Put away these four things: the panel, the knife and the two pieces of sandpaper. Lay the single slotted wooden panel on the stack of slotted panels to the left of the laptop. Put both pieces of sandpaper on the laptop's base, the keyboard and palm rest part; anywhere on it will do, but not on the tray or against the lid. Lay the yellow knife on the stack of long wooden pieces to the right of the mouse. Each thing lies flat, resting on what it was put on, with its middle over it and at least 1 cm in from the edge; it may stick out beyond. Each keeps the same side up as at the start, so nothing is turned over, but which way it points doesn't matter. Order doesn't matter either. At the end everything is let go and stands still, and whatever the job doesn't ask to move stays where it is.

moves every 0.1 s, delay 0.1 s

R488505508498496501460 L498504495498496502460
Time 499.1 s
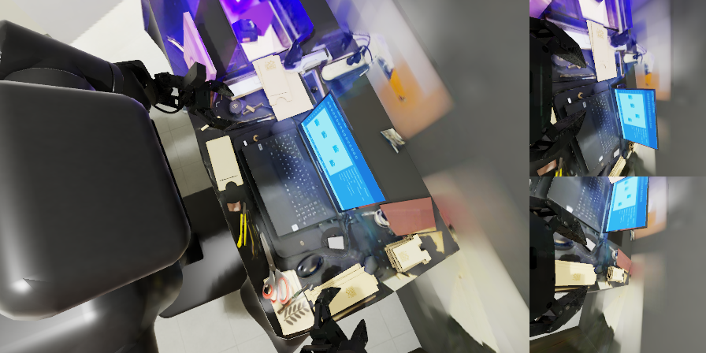C578 R560692202565559548557503418095e434639162 L478695347580560505508498400095e363623293

R476511515496492502460 L496507489495491503460
R468514520496490502464e493483476 L496508484494489503460e495492494
R479510512498494502476e498485476 L498504489496494502467e491489509
R478511511496493502492 L496506488496496503484
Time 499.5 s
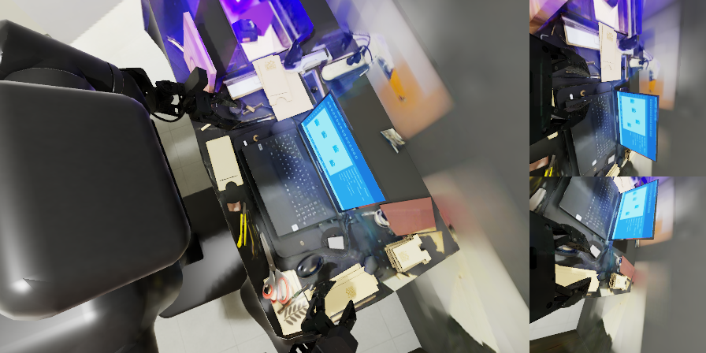C578 R551696208559563551565501424056e432635158 L477697343576564511520492402051e363622290

R474512515495491502500 L496508488495492504492
R467514520496490502500 L496509483494490504500e498496495
R479509512498494502500 L500503489497494502500e494493508
R479510512497494502500e502491486 L497505488496495502500
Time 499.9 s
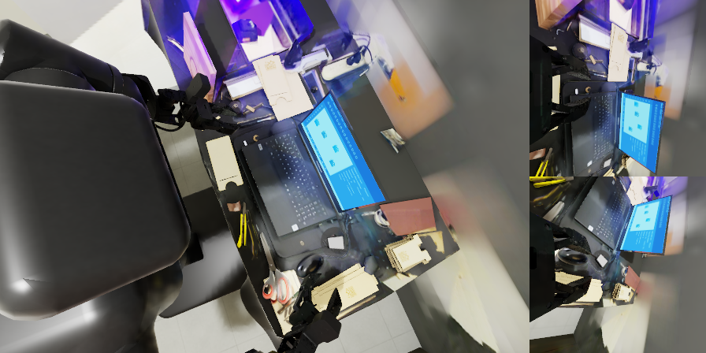C578 R542700213552567554573499431055e431631152 L475700339572568516532488406044e362620290

R475511516496491502500e504490484 L496508487495492503500
R467514520496489503500 L495509484494489504500e500499496
R479509512497494501500 L500504490496494502500e496496510
R479509513497494501500 L498505489496495502500
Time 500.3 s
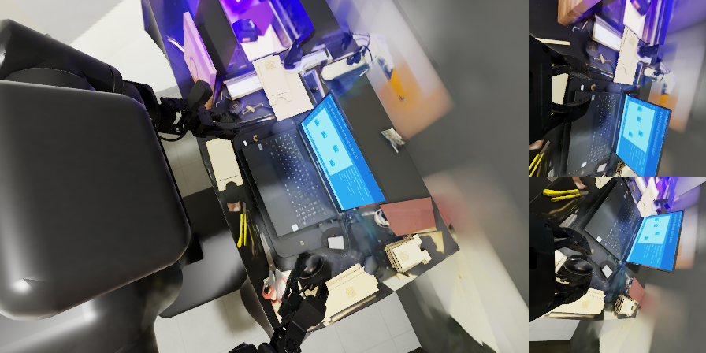C578 R533704219545571555579497439055e432628148 L474703335567572519543484411044e362620288

R474511517496491502500 L495508488495492504500
R468513520496490503500 L496509484494490504500e502501495
R480508512498494502500 L501503491497494501500e497498510
R480509512498494502500 L499505490497495502500
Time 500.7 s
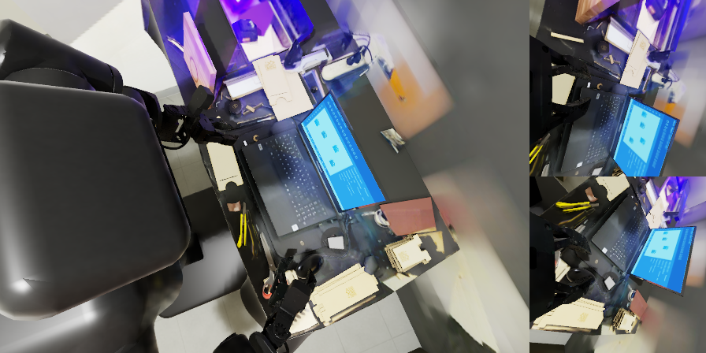C578 R523708225537574556585497448055e433627146 L473705331561576522554481418044e362620287

R475512515496492501500 L494509488495491504500
R469514520495490502500 L497508484494489503500e503503494
R480507513497494502500 L501503490496494501500e498500510
R482506513498494501500 L498505489496495502500
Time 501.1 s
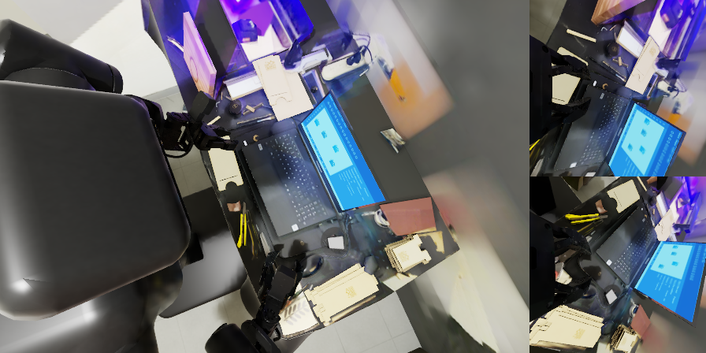C578 R514713230529578555590496457055e436627145 L471708326555580524564478426044e363621286

R476510516497491501500 L495508489495492504500
R469514520496490502500 L497509484494490504500e504504496
R482508512497494501500 L500505491497494501500e499501510
R482507513498494502500 L499506489496495502500
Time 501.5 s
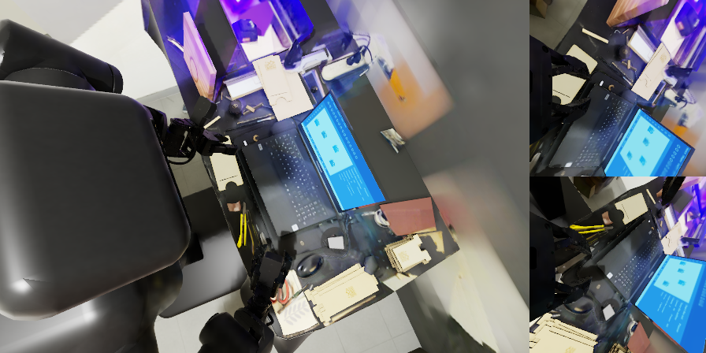C578 R504717236522581555594496467055e438629145 L470711322549583525573477435044e364622285

R477511515496492502500 L495509487495491504500
R470513520496490502500 L497508485494489503500e504505497
R481507513498493501500 L499505490496494501500e498502512
R481508512497493501500 L498506491497495502500
